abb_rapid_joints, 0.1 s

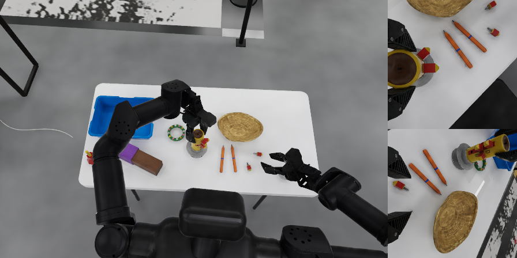R joints -50 -94 82 -122 -64 12 13, 407 -275 155, 47 52 -71, 74 -67 -1, 55. L joints 80 160 61 -68 30 -2 -70, 486 47 176, -17 -18 -97, -75 66 1, 56. Camera -26 35 1298, 44 3 -90, 9 -100 1
T_ROB_R: MoveAbsJ [-50.3,-94.1,81.7,-122.5,-64.0,11.5,12.5], vmax, fine, tool0;
T_ROB_R: g_MoveTo 54.5;
T_ROB_L: MoveAbsJ [80.4,159.5,61.3,-67.5,30.1,-2.3,-69.5], vmax, fine, tool0;
T_ROB_L: g_MoveTo 56.3;

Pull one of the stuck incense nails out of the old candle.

T_ROB_R: MoveAbsJ [-51.8,-92.3,79.9,-125.6,-65.9,15.4,9.9], vmax, fine, tool0;
T_ROB_R: g_MoveTo 49.7;
T_ROB_L: MoveAbsJ [80.6,159.5,61.3,-67.6,30.2,-2.3,-69.5], vmax, fine, tool0;
T_ROB_L: g_MoveTo 43.2;
